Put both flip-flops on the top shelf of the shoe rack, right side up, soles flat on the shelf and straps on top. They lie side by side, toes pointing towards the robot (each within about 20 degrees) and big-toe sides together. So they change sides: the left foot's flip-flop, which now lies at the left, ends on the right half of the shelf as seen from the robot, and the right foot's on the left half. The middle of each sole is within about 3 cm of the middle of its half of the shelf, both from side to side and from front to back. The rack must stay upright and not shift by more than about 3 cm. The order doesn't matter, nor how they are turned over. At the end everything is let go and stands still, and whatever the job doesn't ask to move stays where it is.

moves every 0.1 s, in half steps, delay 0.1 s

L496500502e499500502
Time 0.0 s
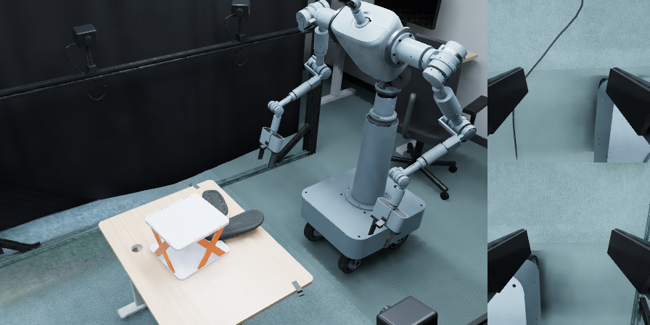C534 R530869792478596484444501583088e612758853 L654871637478597489447498585088e739750680 E500548

R505504508 L488504516502498504500e497500508
R505504508 L474508526504494512500e497500512
R502502504 L466510535507490516500e495500516
L457510546509488520500e493500519
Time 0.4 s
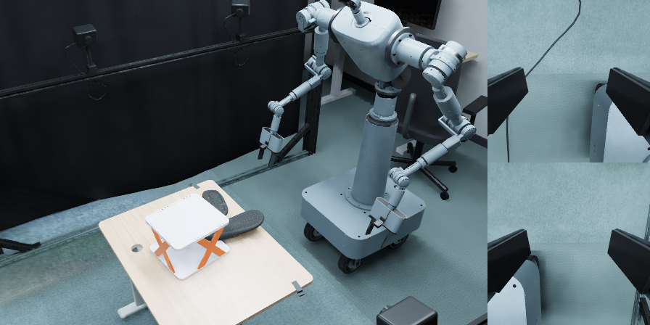C534 R530869792478596484444501583088e612758853 L650871639472595489445494583088e739750681 E500548

L446508551511486524500e491500522
L440506557512482526500e488500526
L436500561512480529500e488498530
L432494566515478533500e487498532
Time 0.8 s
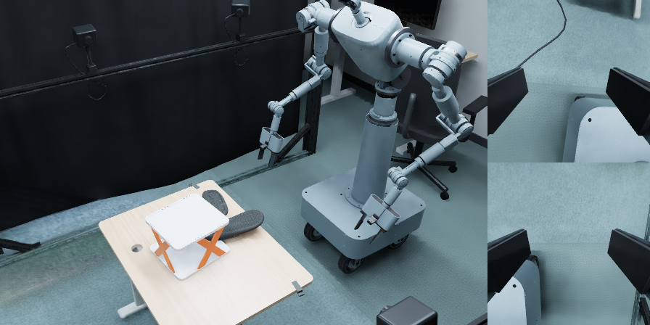C534 R530869792478596484444501583088e612758853 L638872648456589491438477575088e737750685 E500548

L431488565518474535500e487498532
L433480564518474535500e486496534
L433472562519472538500e485496535
L438466560520472539500e484496537
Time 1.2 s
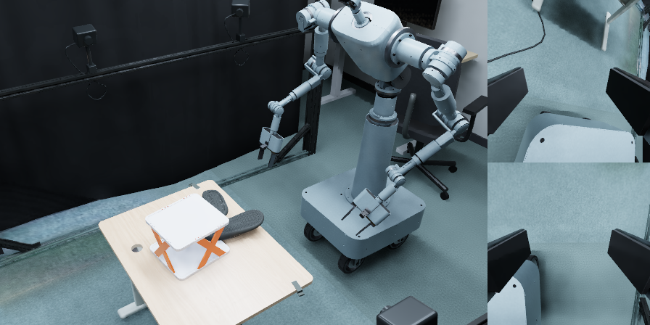C534 R530869792478596484444501583088e612758853 L623868659434575490435451558088e735749692 E500548

L445458553520470539500e485494535
L451450547520470539500e483494539
L460448545522470537500e481492538
L468446539520470536500e482492536
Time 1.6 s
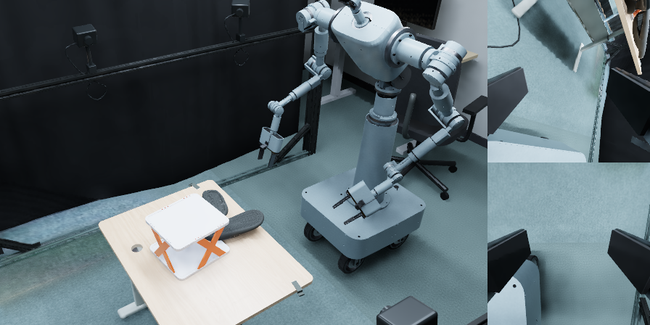C534 R530869792478596484444501583088e612758853 L612857668418554483444425535088e732748698 E500548

L477444533520472536500e483492534
L485444528518474535500e484492530
L491444525516474531500e485492528
L496448521517476530500e485492528
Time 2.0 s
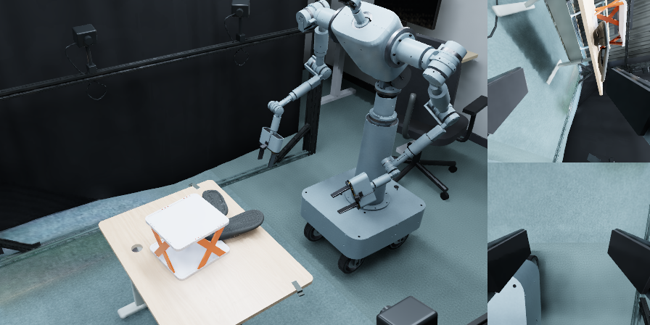C534 R530869792478596484444501583088e612758853 L608843673410531468464407512088e729747705 E500548

L501452517515480528500e484494525
L503458514511482524500e486494522
L506464513510484518500e488494519
L506472513509488515500e490494515
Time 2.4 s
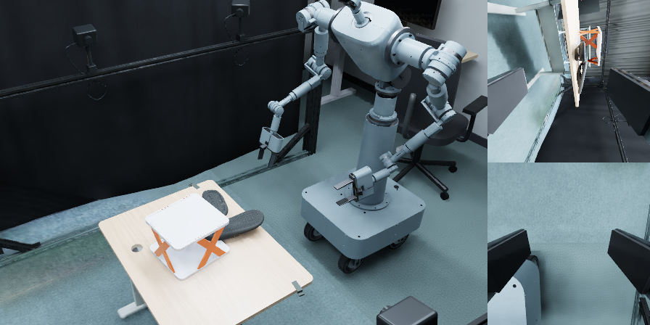C534 R530869792478596484444501583088e612758853 L609834674411518459479402501088e727746709 E500548

L504480512507492511500e491498511
L501490510503494507500e493498507
L497496508e494500506
L496500507
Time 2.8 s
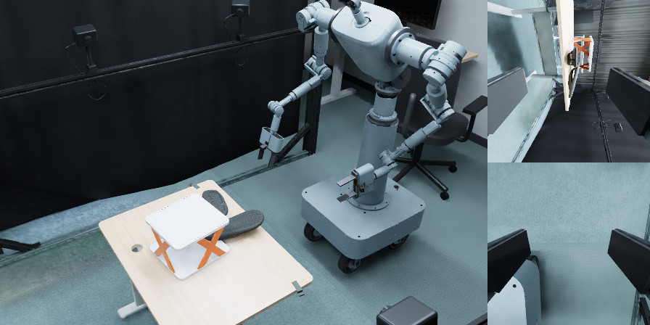C534 R530869792478596484444501583088e612758853 L611831675412514454487401496088e726745710 E500548

L497500505
L497500505
L496500507
L497500505
hold
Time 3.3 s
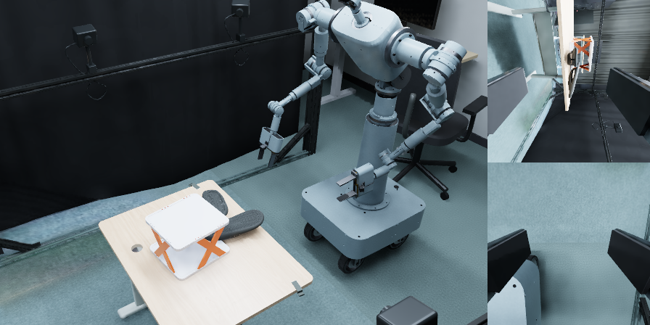C534 R530869792478596484444501583088e612758853 L610831676412514454487401496088e725745711 E500548

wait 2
B505499501
B510498501
B515497500
B518496500
B519496500
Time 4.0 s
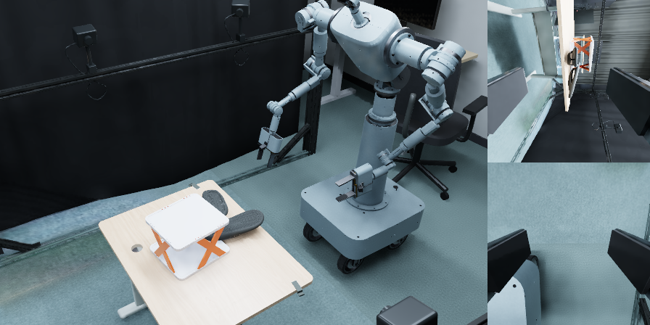C534 R529869791478596484444501583088e610758852 L609831675412514454487401496088e724745710 E500548

B519496500
B519496500
B519496500
B519496500
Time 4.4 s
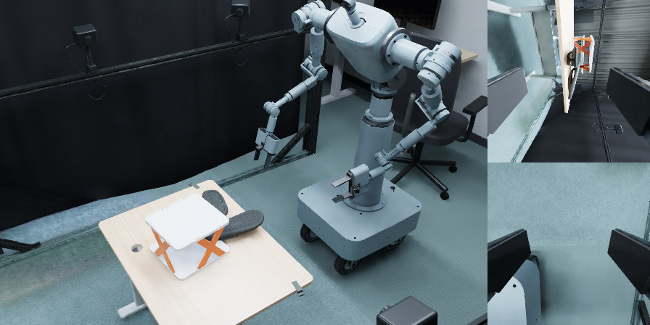C534 R524869789478596484444501583088e606758850 L604831673412514454487401496088e719745708 E500548

B519496500
B519496500
B519496500
B518495500
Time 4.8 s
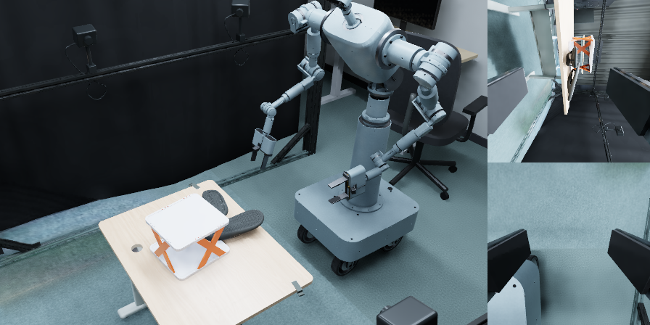C534 R519869787478596484444501583088e601758848 L599831671412514454487401496088e714745706 E500548

B518495500
B518495500
B519496500
B519496500
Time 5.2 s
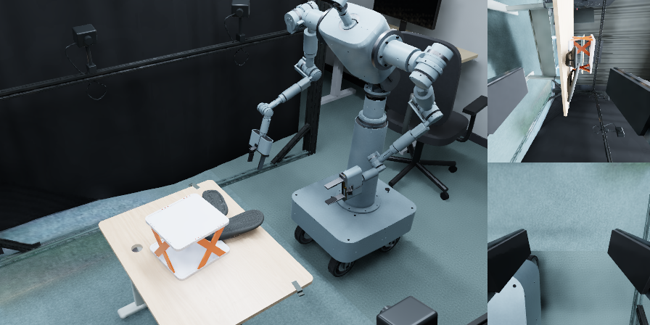C534 R515869786478596484444501583088e597758847 L595831670412514454487401496088e710745705 E500548

B519496500
B519496500
B519496500
B519496500
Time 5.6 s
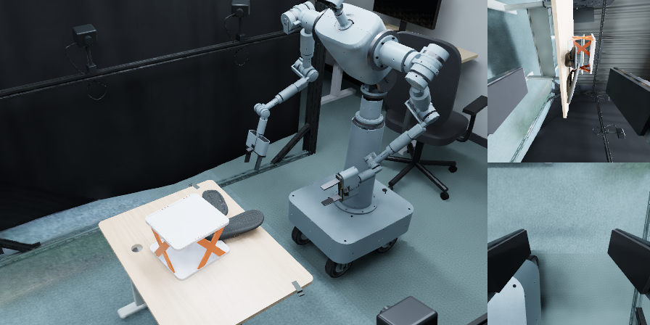C534 R511869784478596484444501583088e592758845 L591831668412514454487401496088e706745703 E500548

B519496500
B519496500
B519496500
B519495500
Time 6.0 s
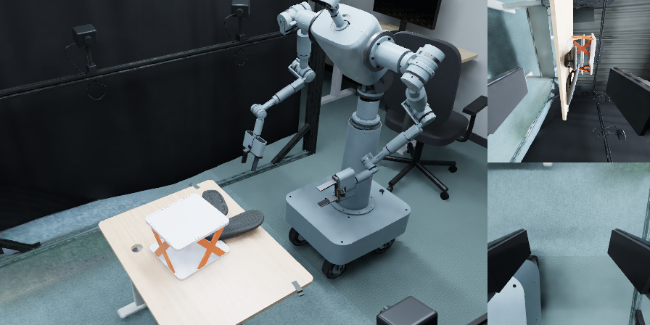C534 R506869782478596484444501583088e588758843 L586831666412514454487401496088e701745701 E500548

B519495500
B519495500
B519496500
B519496500
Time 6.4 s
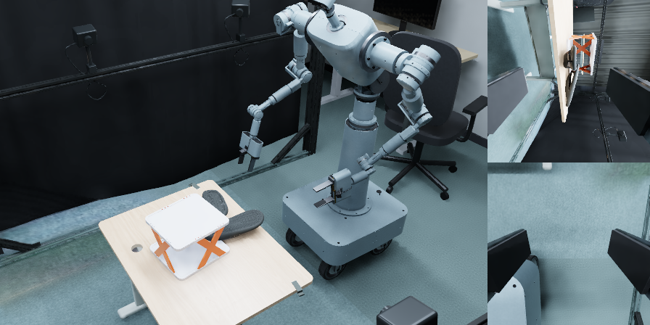C534 R502869781478596484444501583088e583758841 L582831665412514454487401496088e697745699 E500548

B518496500
B518496500
B518496500
B519496500
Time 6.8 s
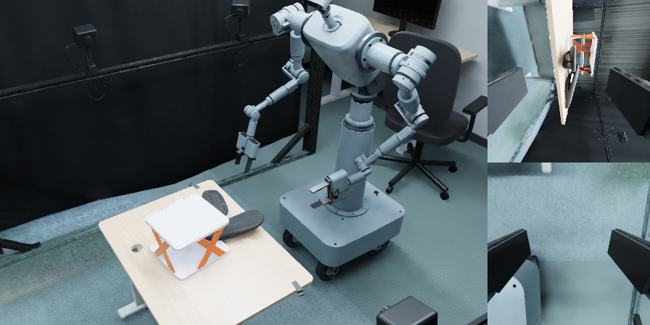C534 R497869779478596484444501583088e579758840 L577831663412514454487401496088e692745697 E500548

B519496500
B519496500
B519495500
B519495500
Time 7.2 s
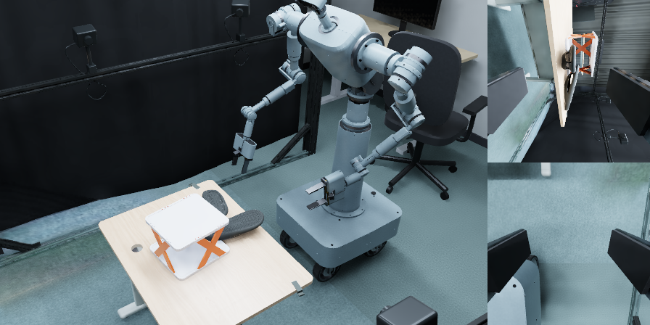C534 R493869777478596484444501583088e575758838 L573831661412514454487401496088e688745696 E500548

B519495500
B519496500
B519496500
B519496500
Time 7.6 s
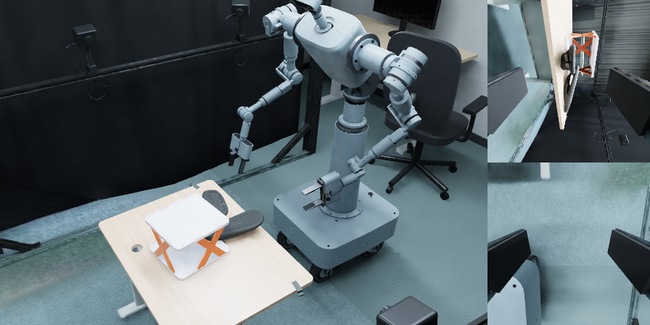C534 R488869775478596484444501583088e570758836 L568831659412514454487401496088e683745694 E500548

B519496500
B519496500
B519496500
B519496500
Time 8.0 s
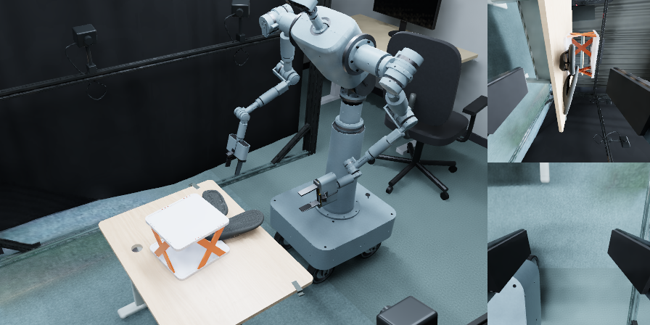C534 R484869773478596484444501583088e566758834 L564831657412514454487401496088e679745692 E500548

B519496500
B519495500
B519495500
B519495500
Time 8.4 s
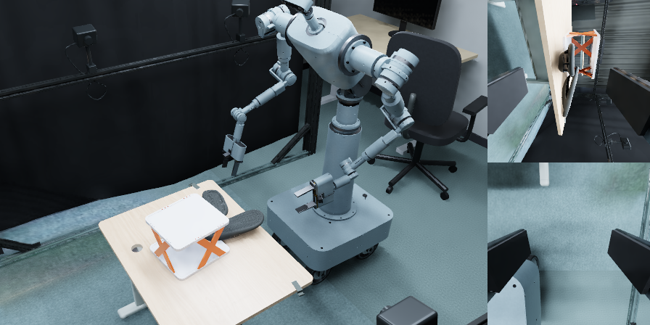C534 R479869772478596484444501583088e561758832 L559831656412514454487401496088e674745690 E500548

B519496500
B518496500
B518496500
B518496500
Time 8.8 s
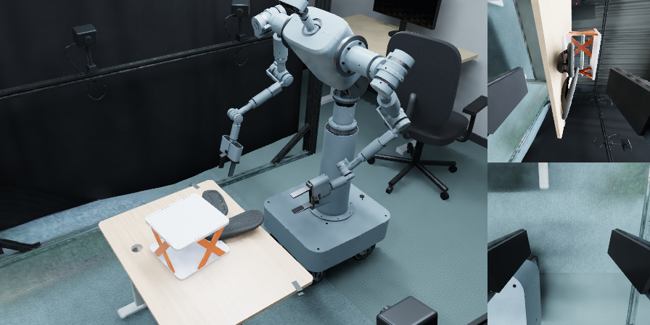C534 R475869770478596484444501583088e557758831 L555831654412514454487401496088e670745689 E500548

B519496500
B519496500
B519496500
B519496500
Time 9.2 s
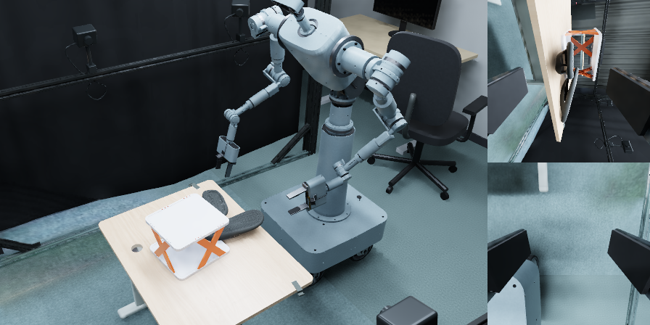C534 R471869768478596484444501583088e552758829 L550831652412514454487401496088e666745687 E500548

B519496500
B519495500
B519495500
B519495500
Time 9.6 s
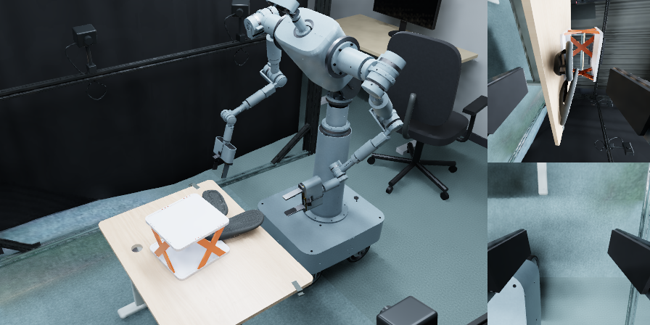C534 R466869766478596484444501583088e548758827 L546831650412514454487401496088e661745685 E500548

B519496500
B519496500
B519496500
B519496500
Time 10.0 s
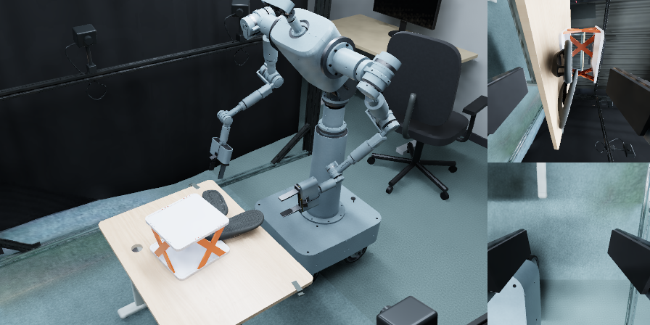C534 R462869764478596484444501583088e543758825 L541831649412514454487401496088e656745683 E500548

B519496500
B514497500
B509497500
hold
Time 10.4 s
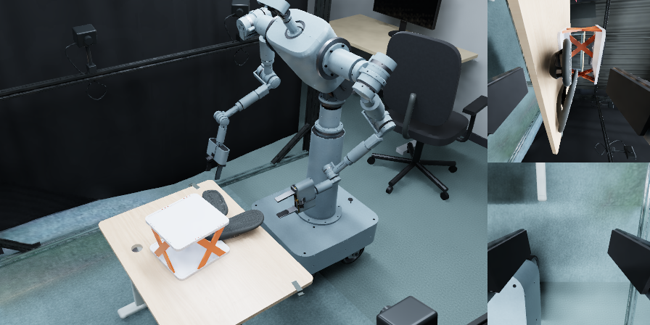C534 R458869763478596484444501583088e539758824 L537831647412514454487401496088e653745682 E500548

hold
hold
hold
E500610
E500610
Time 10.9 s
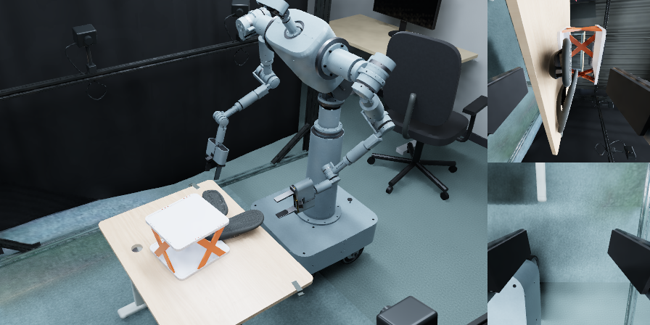C534 R457869763478596484444501583088e539758824 L537831647412514454487401496088e652745681 E500551

E500568
E500517
hold
hold
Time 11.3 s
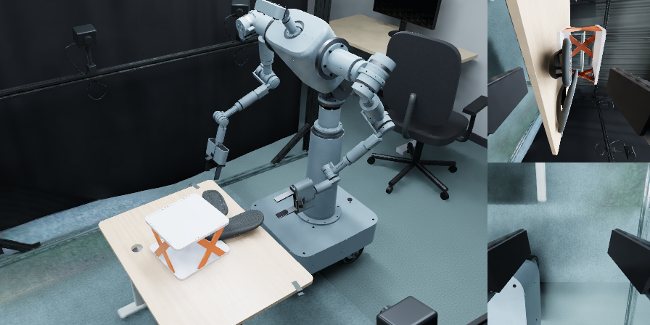C534 R457869763478596484444501583088e539758824 L537831647412514454487401496088e651745681 E500570

L484502492500500500464
L469506485500502500464
L443510474500500500480e475532465
L427514466e464540456
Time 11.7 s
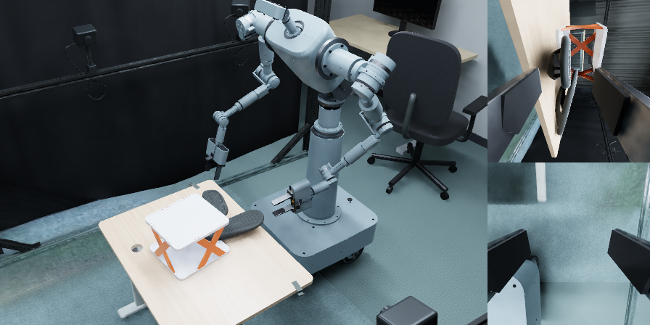C534 R457869763478596484444501583088e539758824 L532832645412514454487401496055e649747680 E500570

L430508468
L444504472
L461504480
L472504485e488520466
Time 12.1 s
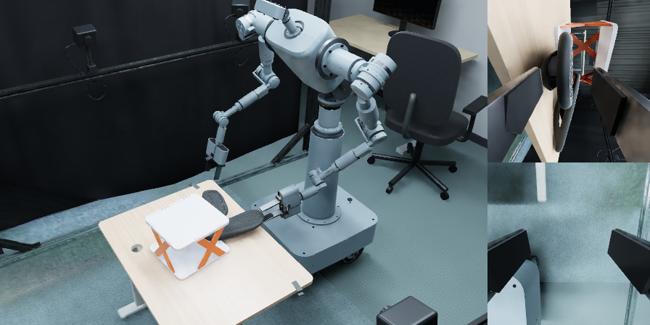C534 R457869763478596484444501583088e539758824 L519834639412514454487401496053e643753674 E500570

L485502493e498514470
L496498500
hold
hold
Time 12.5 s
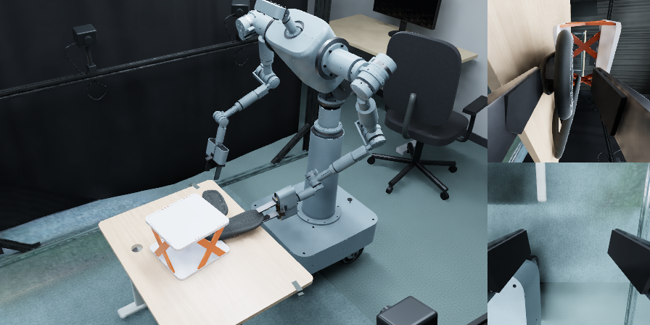C534 R457869763478596484444501583088e539758824 L517834638412514454487401495053e641755670 E500570

hold
hold
L500500500499502502460
L498500499499502502460
L500502500500500500464
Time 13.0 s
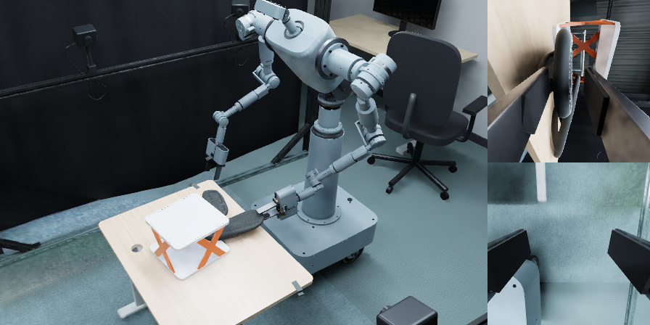C534 R457869763478596484444501583088e539758824 L517834638412513454487401496027e641755670 E500570

L500500500500500500482
L500500500500500500494
L501500498500500500494
L498500499500500500494
L506494502490502496494
L514488504479502492494
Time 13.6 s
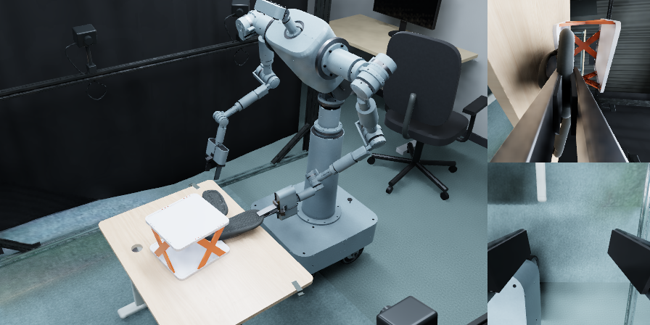C534 R457869763478596484444501583088e539758824 L516834638412513455487401497006e642755670 E500570

L526478507465502485494
L537470509452504479494e537482512
L545462514441506474494e549476512
L548454518434508470494
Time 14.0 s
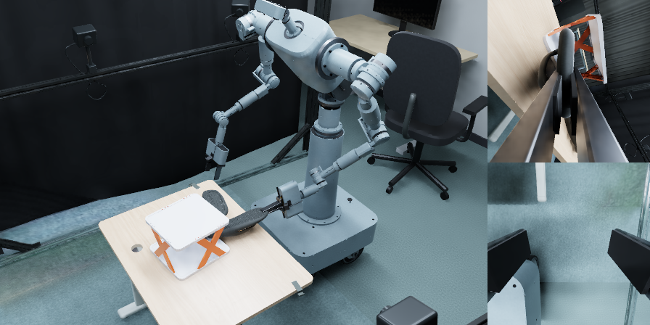C534 R457869763478596484444501583088e539758824 L522829639412511453474408528006e647752674 E500570

L548452521431506471494
L547448523430506472494e543466522
L540446527432508473494e544470513
L535442531432510476494
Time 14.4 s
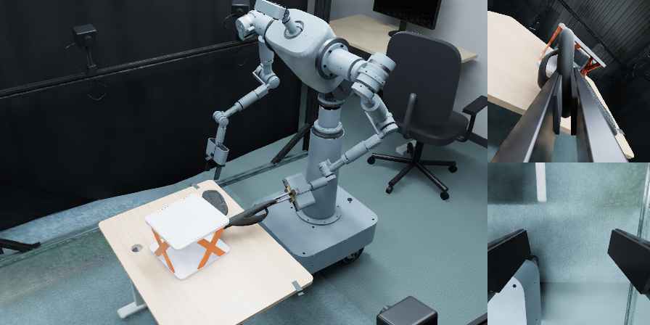C534 R457869763478596484444501583088e538758824 L532818644411505454460442571006e655745679 E500570

L524440534430508480494
L516438534429508481494
L499438532431508482494e524484503
L486438529431506482494e519490496
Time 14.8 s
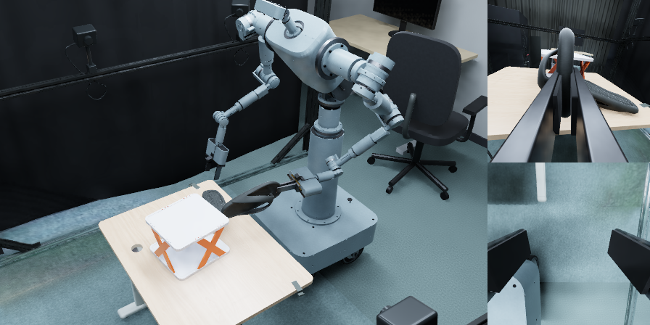C534 R457869763478596484444501583088e538758824 L536805651409496460460494591006e661738684 E500570

L461444520432502483494
L441454510433500482494
L419468497439496480494e459514517
L410478486443492481494e449522510
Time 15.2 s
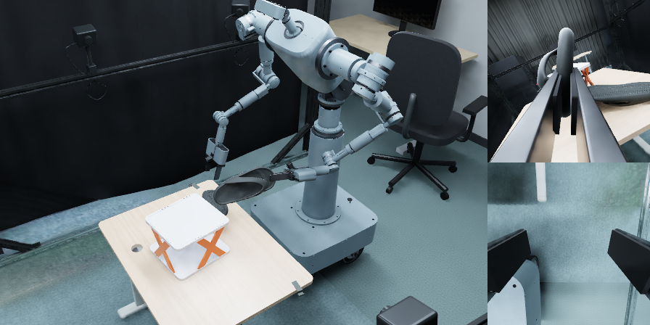C534 R457869763478596484444501583088e538758824 L527795655407490465465546582006e658737687 E500570

L401484478451492481494
L398492474454490478494
L396498470457488478494
L394502469460488477494e440550464
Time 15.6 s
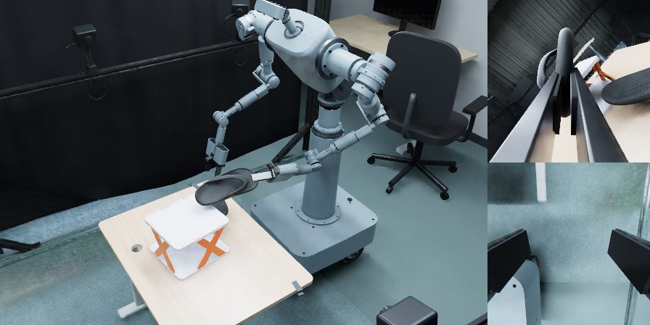C534 R457869763478596484444501583088e538758824 L506793650408492463471578555006e645742689 E500570

L392502470463490477494
L392504470464492478494
L394508466464492478494e419550444
L391510467466492476494
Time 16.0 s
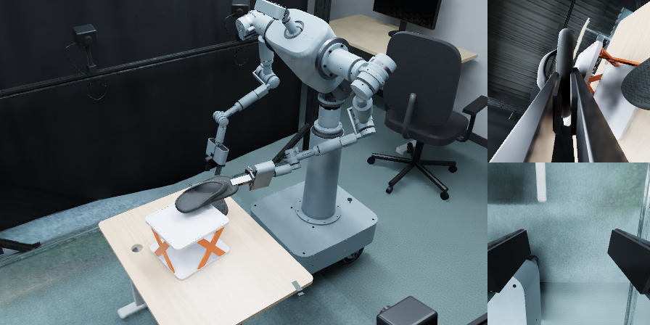C534 R457869763478596484444501583088e538758824 L484796644410499457485595528006e631752682 E500570

L400512470471492479494
L412518471474492481494e413530443
L435520480482496487494
L452518486489498491494
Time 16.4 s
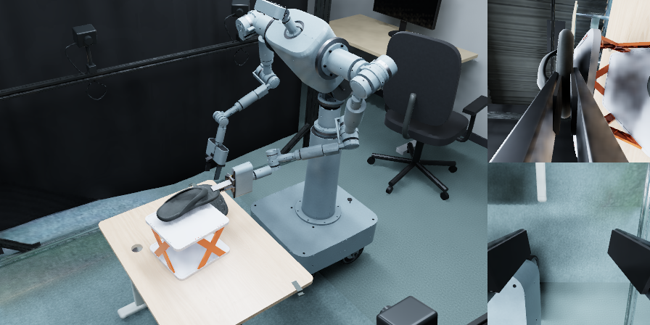C534 R457869763478596484444501583088e538758824 L466800638413503451499600507006e614759671 E500570

L474522493493500493494
L484518495
L495510497
Le496504488
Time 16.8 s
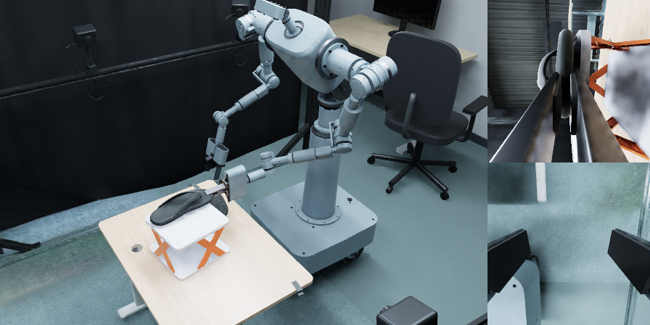C534 R457869763478596484444501583088e538758824 L460804637413505451503600503006e607760666 E500570

Le497504489
hold
hold
hold
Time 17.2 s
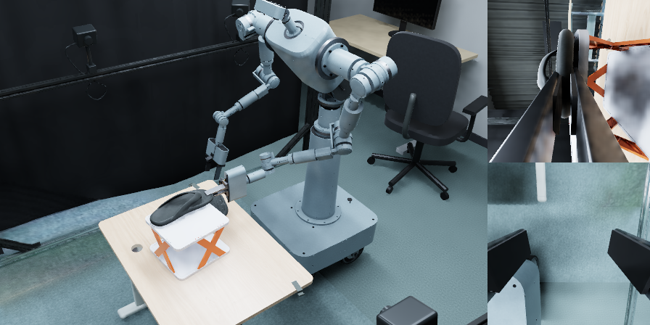C534 R457869763478596484444501583088e538758824 L461804637413505451503600503006e606761665 E500570

L500500500500498500536
L500500500500498500536
L499500502500500500523
hold
hold
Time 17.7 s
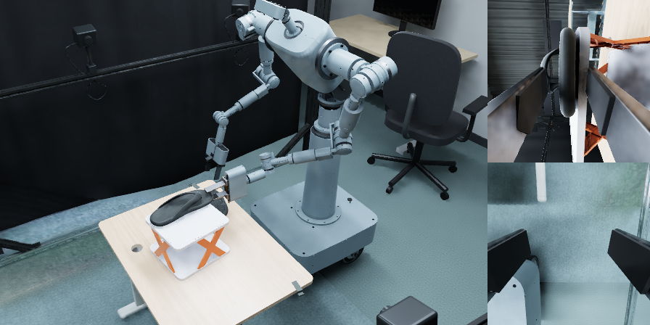C534 R457869763478596484444501583088e538758824 L461804636413504450503600503042e607761665 E500570

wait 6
L514500509500502500510
L528500515500502500510
L549508524499508497500
L563516528498514496500
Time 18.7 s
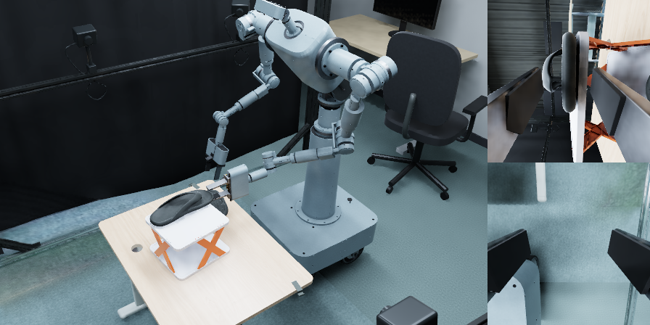C534 R457869763478596484444501583088e538758824 L465804639412504453504600503052e613761663 E500570

L565530513497524493500e589514449
L559540497496534491500
L548544476494540491500
L538546465492544490500
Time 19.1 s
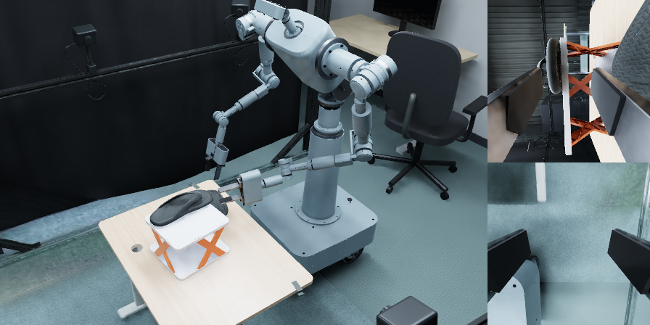C534 R457869763478596484444501583088e538758824 L476811641405508471509600500052e627763652 E500570

L528546459489546491500
L522544457488546493500
L515546457485548493500e475478303
L511546457485550493500
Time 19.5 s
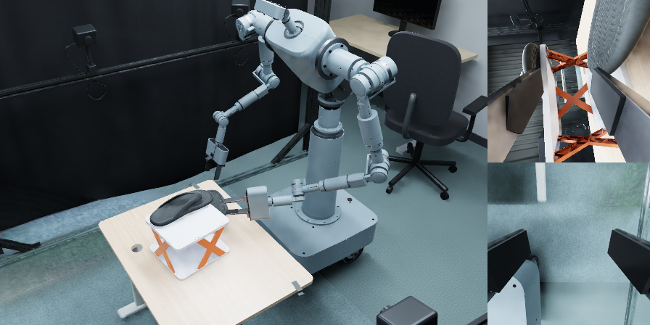C534 R457869763478596484444501583088e538758824 L481820634401513503513599490052e632763617 E500570

L506540461487544494500
L502536463488536497500
L499526478491526499500e449476442
L498518485494520498500e470488476
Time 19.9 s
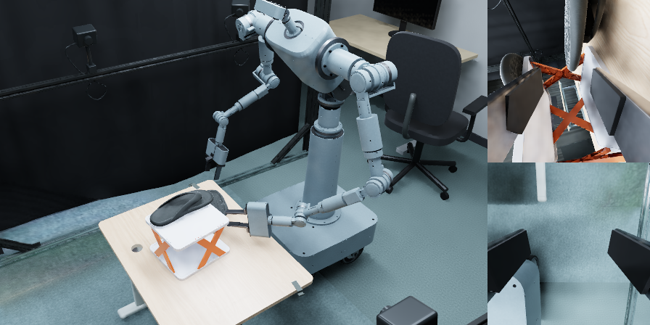C534 R457869763478596484444501583088e538758824 L483828627407518531512597479052e620755586 E500570

L501510491496510500500
L498502496
hold
hold
